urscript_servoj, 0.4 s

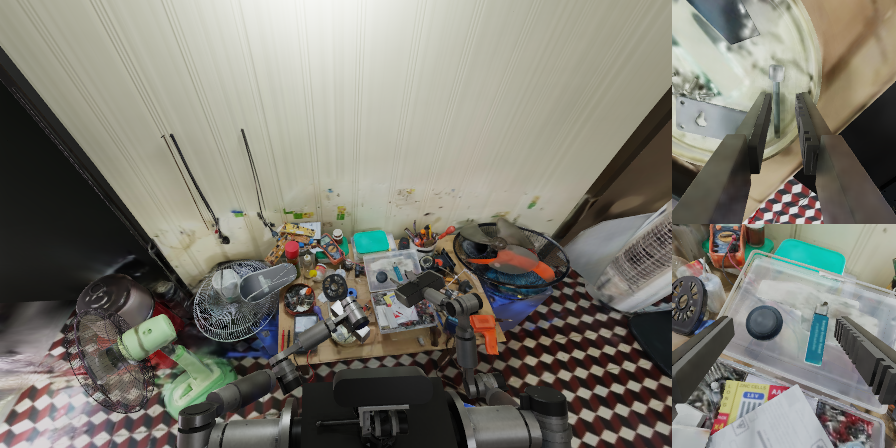R joints 126 -87 -95 -103 19 87 -15, 533 -190 253, 74 30 -60, 44 -90 8, 62. L joints -120 -116 149 -67 -13 100 -17, 384 10 68, 3 -4 -100, -74 -68 0, 15. Camera -68 65 1294, 65 -1 -76, -4 -100 -2
servoj([2.1987, -1.5190, -1.6611, -1.8041, 0.3353, 1.5154, -0.2571]) # right
rq_move(84) # right
servoj([-2.0871, -2.0196, 2.6030, -1.1718, -0.2289, 1.7442, -0.3053]) # left
rq_move(212) # left

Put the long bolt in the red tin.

servoj([2.1836, -1.5187, -1.6632, -1.8036, 0.3370, 1.4996, -0.2562]) # right
rq_move(82) # right
servoj([-2.0657, -1.9994, 2.6125, -1.1717, -0.2098, 1.7169, -0.3085]) # left
